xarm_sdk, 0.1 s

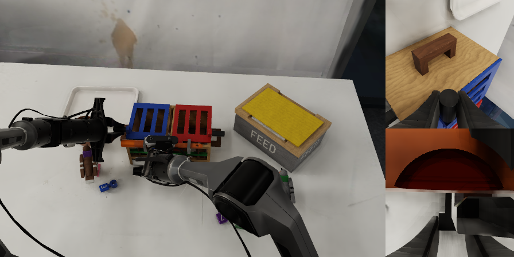R 334 40 20, 45 0 -89, 3 -100 1, 24. L 407 182 118, 60 -47 -64, 74 2 68, 15. Camera -152 -69 821, 63 5 -77, 8 -100 0
right.set_servo_cartesian([334.5, 40.3, 19.7, 179.2, -26.8, 2.4])
right.set_gripper_position(206)
left.set_servo_cartesian([406.8, 181.6, 118.3, 133.6, 21.0, 71.0])
left.set_gripper_position(132)

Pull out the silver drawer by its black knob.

right.set_servo_cartesian([328.4, 41.8, 20.7, 179.5, -27.2, 2.1])
right.set_gripper_position(0)
left.set_servo_cartesian([410.5, 184.0, 119.2, 133.6, 21.1, 71.2])
left.set_gripper_position(0)
